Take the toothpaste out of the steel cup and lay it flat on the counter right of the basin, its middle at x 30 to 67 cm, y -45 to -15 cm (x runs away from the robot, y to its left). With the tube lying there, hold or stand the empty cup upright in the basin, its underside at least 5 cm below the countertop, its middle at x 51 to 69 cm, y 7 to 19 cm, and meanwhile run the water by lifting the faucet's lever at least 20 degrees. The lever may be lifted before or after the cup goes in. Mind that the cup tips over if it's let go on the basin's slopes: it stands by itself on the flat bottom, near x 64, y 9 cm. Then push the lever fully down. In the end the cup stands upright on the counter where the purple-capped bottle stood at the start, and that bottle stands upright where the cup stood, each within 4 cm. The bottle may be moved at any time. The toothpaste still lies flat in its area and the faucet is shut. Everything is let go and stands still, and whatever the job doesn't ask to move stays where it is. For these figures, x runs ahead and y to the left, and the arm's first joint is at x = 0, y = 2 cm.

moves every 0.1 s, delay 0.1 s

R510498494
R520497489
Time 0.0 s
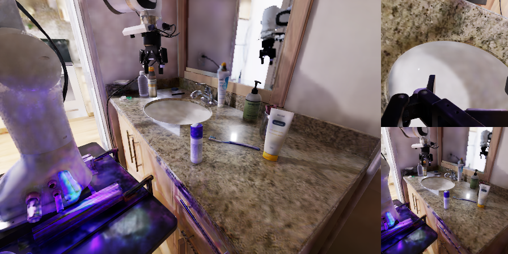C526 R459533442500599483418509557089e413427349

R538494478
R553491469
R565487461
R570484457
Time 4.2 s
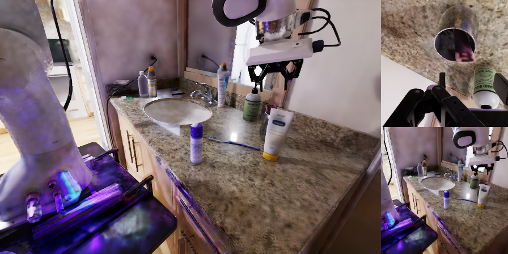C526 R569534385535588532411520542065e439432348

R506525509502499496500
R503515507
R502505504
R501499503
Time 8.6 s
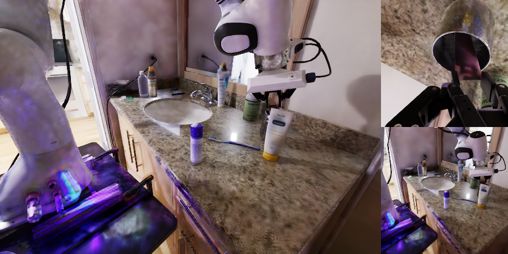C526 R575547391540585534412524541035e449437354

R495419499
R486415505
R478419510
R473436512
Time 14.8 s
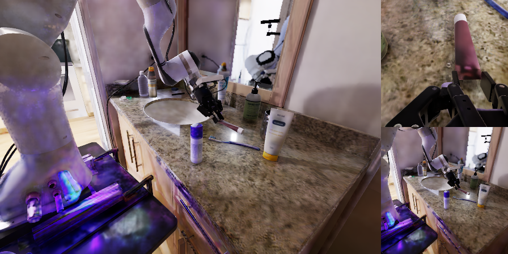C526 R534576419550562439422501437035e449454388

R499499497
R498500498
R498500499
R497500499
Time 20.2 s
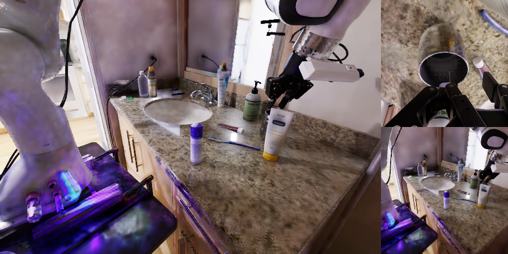C526 R570545380489594533401494485039e463446348

R497498500
R497498500
R497498500
R497508504
R496518508
R495529511
R497538513
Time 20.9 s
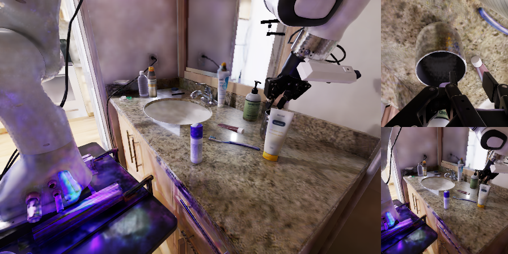C526 R568546381488594533401493485039e463446348

R500540513
R502539512
R504529509
R505520505
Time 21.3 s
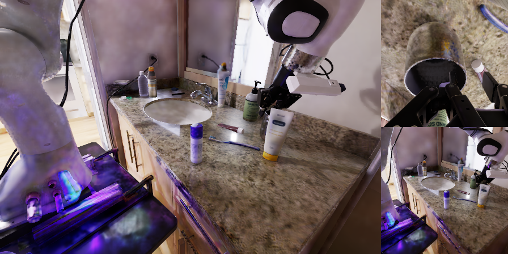C526 R566555384487594532401492486039e464447350

R506512503
R506508502
R506507502501499498460
R506507502501499498460
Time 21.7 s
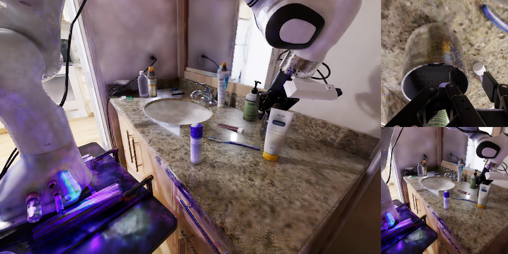C526 R566557385487594532401492486038e465448350

R505507502501499498462
R504507501501499499480
R502505500500499500494
R501505499500499500494
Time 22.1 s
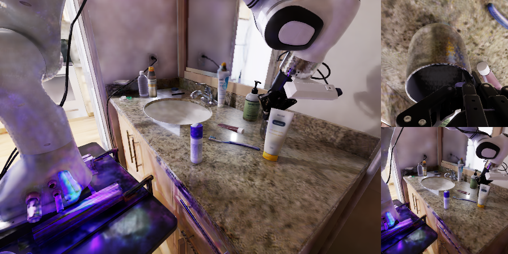C526 R567557385489594533401493486006e466448350

R501505499500499500494
R501505499
R501505499
R501505499
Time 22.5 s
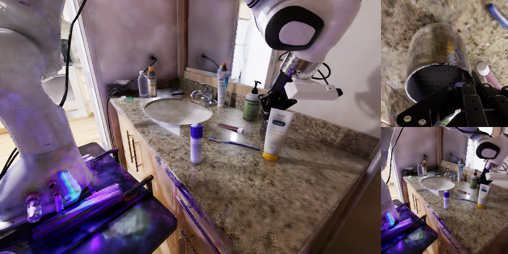C526 R567557385489594533401494485006e466448350

R501505499
R501496499
R501487499
R498472503
R495456506
R488447513
R479441519
R475447518
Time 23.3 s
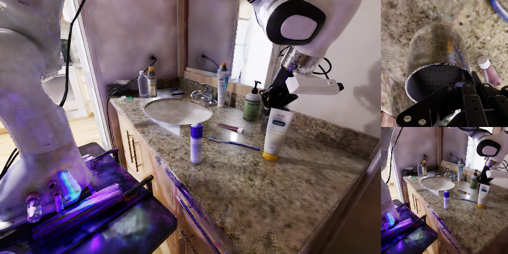C526 R568553388489593534401495484006e465447350

R473455516497501501494
R476468507497501501494
R480478500497501502494
R483482494496501502494
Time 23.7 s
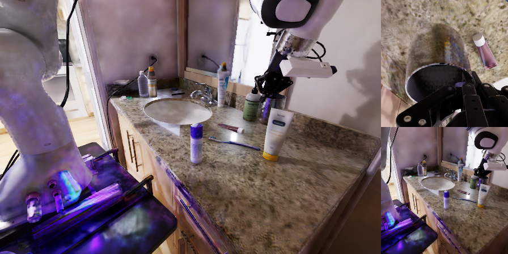C526 R565544394490593535401495484006e460444350

R486483493496502502494
R487482493497502501494
R488482493497501501494
R488482494497501501494
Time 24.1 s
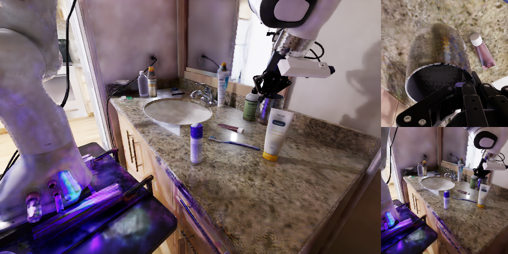C526 R564544394489593535401494484006e460443350

R491486495
R494492497
R498498499
R500503500
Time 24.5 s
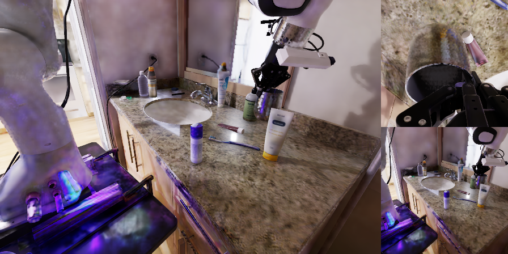C526 R561539393489594533401493485006e456441350

R502505500
R504504501
R505503501
R505502501
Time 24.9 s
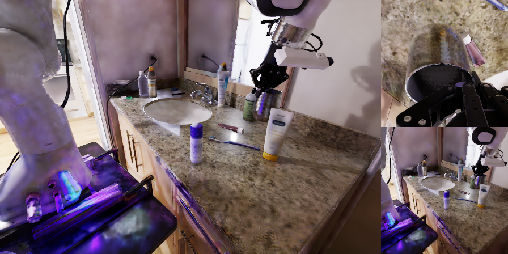C526 R560539392488594532401493485006e456440350

R505502501
R505502501
R505502501
R505502501
R505501501
R505500501
R504500501
R502500501
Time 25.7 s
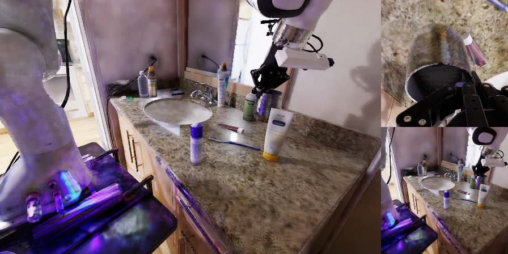C526 R560540393488594532401493485006e456441350

hold
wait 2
R491500508500501500494
R482500515500502500494
R465501529500505500494
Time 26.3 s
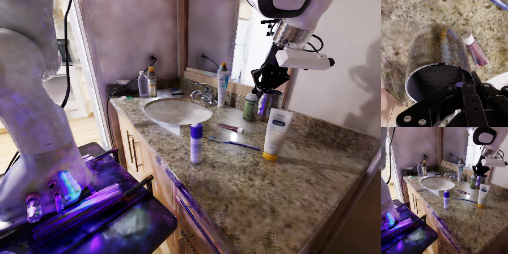C526 R561540393489594532401493485006e456441350

R449501539500508500494
R433498548501510500494
R423494551502511500494
R418492550502511500494
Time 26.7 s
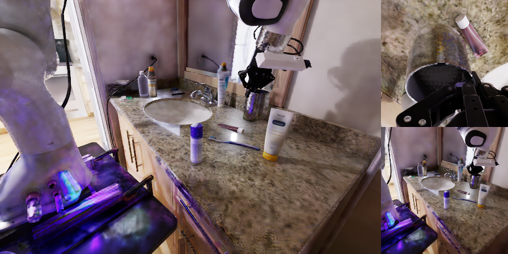C526 R552543406491595531401493491006e451438353

R417493548502512500494
R418494546502512500494
R419496545503512500494
R421497544502512500494
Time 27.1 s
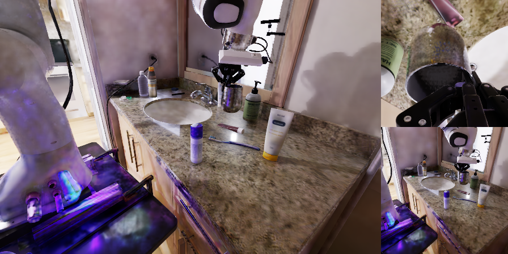C526 R535542422494595532400494499006e440433354

R423498542502513500494
R425503542502513501494
R428509542502513501494
R434523539502511500494
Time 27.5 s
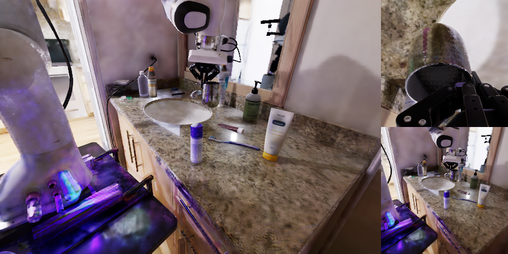C526 R512543441498594533401494511006e430430354

R440534537501508500494
R450549532501506501494
R460561531501504501494
R470570530501503502494
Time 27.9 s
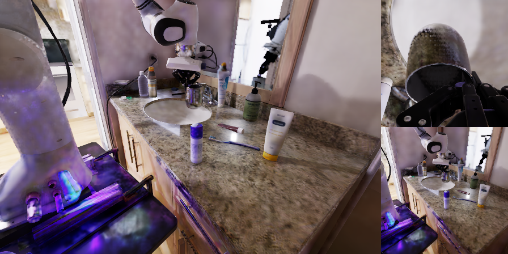C526 R494552455501594534402495517006e428431359

R476576530500503502494
R485570530500503503494
R492560532500503503494
R504548533500503504494
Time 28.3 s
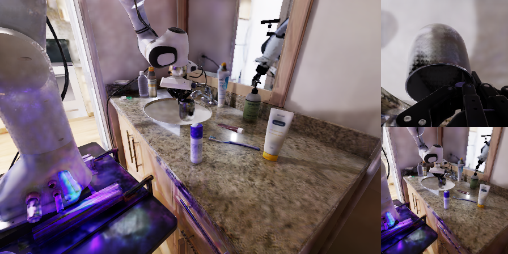C526 R487573463501594533402495517006e438438371

R512540534499503504494
R518535530499502504494
R519532525498502503494
R513529517498501503494
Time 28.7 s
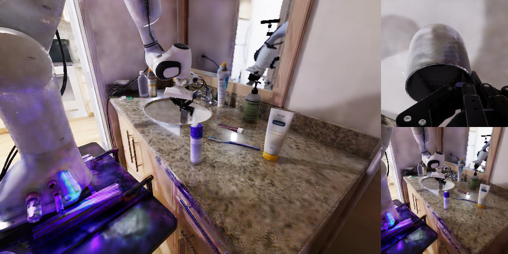C526 R489586473498594533402492519006e446447381

R508526510
R502521505
R499516501
R498509499
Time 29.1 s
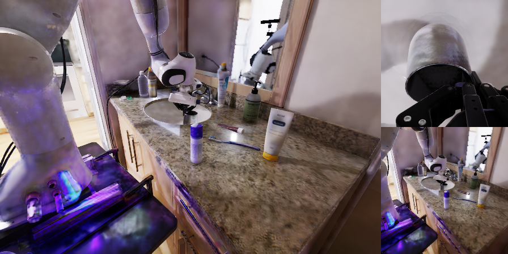C526 R493594477497595532402490520006e451454386

R498503498
R498500498
R498499497
R498499497
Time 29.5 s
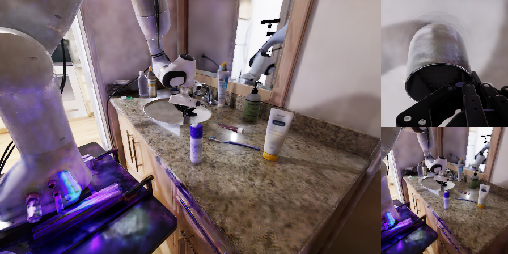C526 R493596477497595532402490520006e452456387

R498499497
R498499497
R498499496
R498500496
R498500496
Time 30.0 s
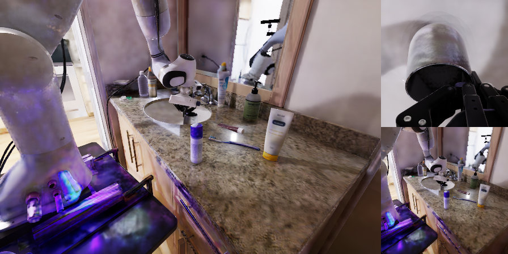C526 R493595477497595532402490520006e452456387

R498500496
R498499497
R499499497
R499499497
R499499497500500500534
R499498497500500500534
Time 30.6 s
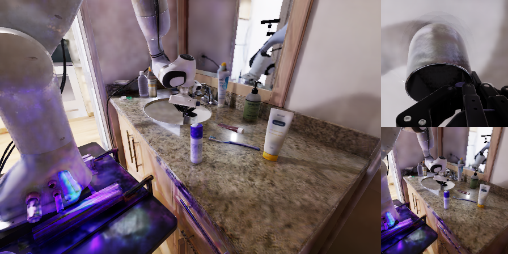C526 R493596477497595531403490520006e452456387

R499498497500500500534
R499498498500500500520
R499497499501500500507
R499497500
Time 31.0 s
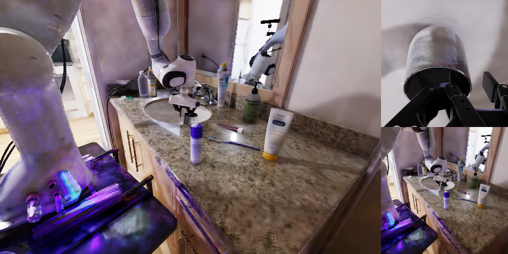C526 R492596476496595531403490520040e452455387

R500486497
R500476494
R500462489
R498451485
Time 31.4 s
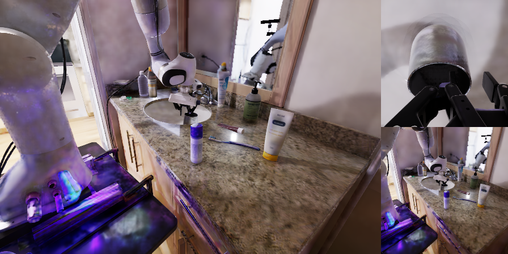C526 R493592475497595532403490520040e451453385

R495447484498494492505
R492446485497488484505
R488448486496484477509
R486449489496482473505
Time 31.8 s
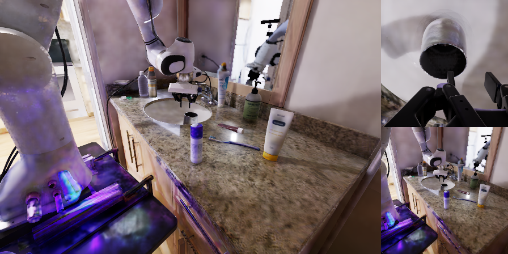C526 R494577471504595531401500512045e443444378

R489451493497481471510
R492453497497481470505
R499456504498481470508
R506458510498480470500
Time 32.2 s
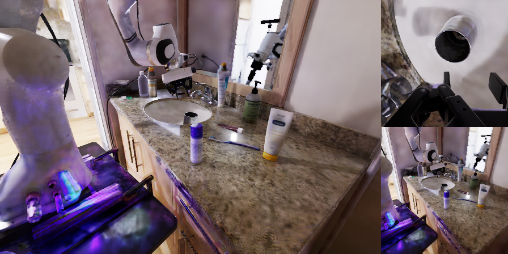C526 R491563469527592528405531491054e430436373

R519463524498479470500
R530466535497479469500
R540472545497480470500
R547479554497480470500
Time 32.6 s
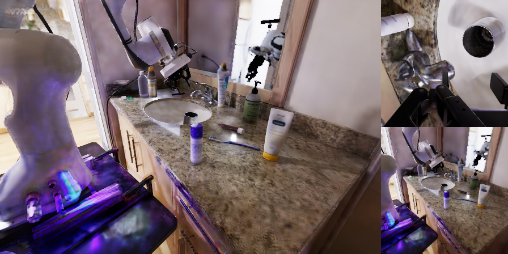C526 R494553470547582533422556472058e424434371

R549491558498485477500
R549500558498490485500
R542506554498494490500
R537507548499495494500
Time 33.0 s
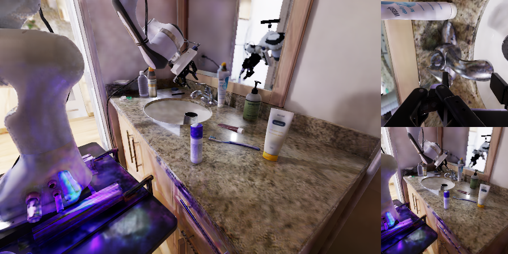C526 R506549479557573538437568463058e423438380

R525505537500496496500
R517502529500496497500
R509499523501496497500
R505498521501496497500
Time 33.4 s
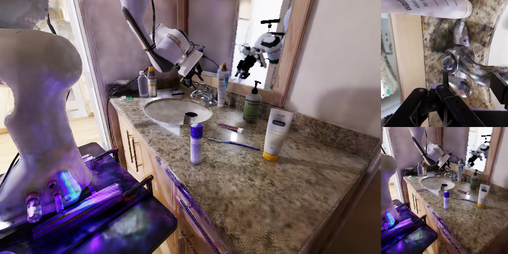C526 R513551485558572538439569462058e426443386

R504498521500497497500
R505498519500497497500
R505499518500497497500
R502501514
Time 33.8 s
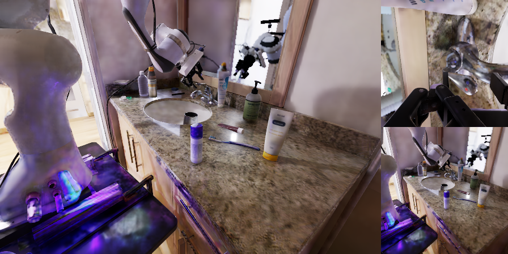C526 R514550487558571539441570461058e426444388

R501502508
R501500502
R501498499
R501497497
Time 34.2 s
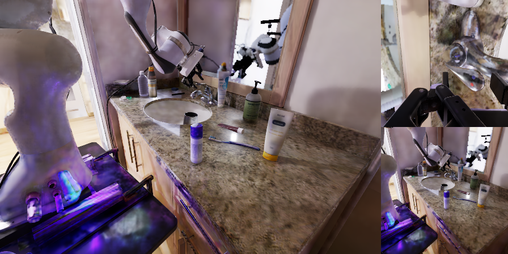C526 R514551491559570540443571460058e425446391

R500497496
R499498497
R498498497
R497499497
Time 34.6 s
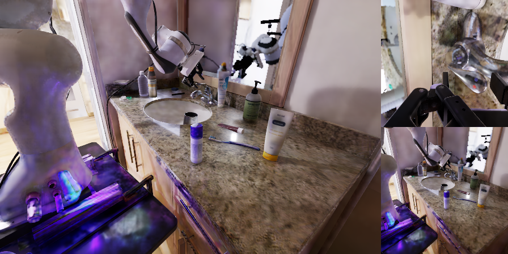C526 R515551490559570540443571460058e426446391

R497499497
R498499497
R498499497
R498499497
R501499501
R504499505
R505495506
R507491507
R509486507499501501500
R511482507498501502500
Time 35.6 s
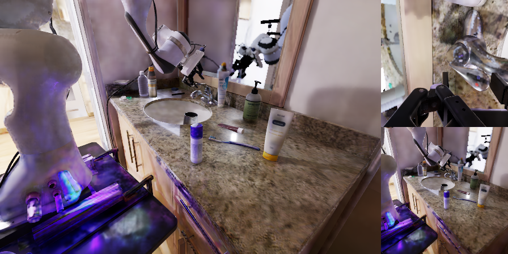C526 R515550492558570541442571460058e427446390

R512480508497501504500
R514478509496501506500
R517475511495501507500
R519474513495501507500
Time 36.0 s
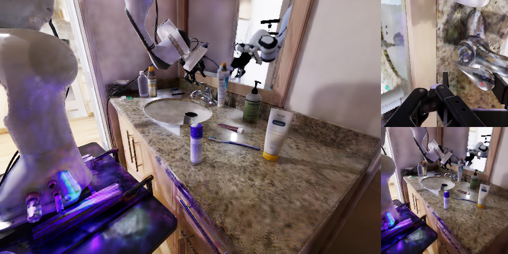C526 R517547493555574538439567458058e431444386

R520475513495501507500
R520478514495501506500
R516485511497501504500
R512490509
